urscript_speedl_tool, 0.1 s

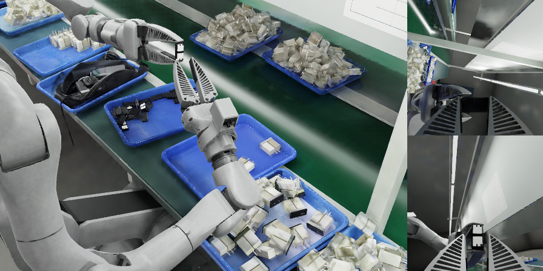R -48 556 931, -35 -46 82, 87 16 46, 32. L -72 543 982, 76 -12 -64, 5 -97 23, 40. Camera 910, -1 64 77, 100 1 0

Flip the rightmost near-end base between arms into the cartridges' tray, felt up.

speedl(in_tool([0.005, -0.001, 0.002, 0.00, 0.00, 0.00]), a=5) # right
rq_move(189) # right
speedl(in_tool([-0.005, 0.014, 0.013, -0.09, -0.02, -0.01]), a=5) # left
rq_move(181) # left
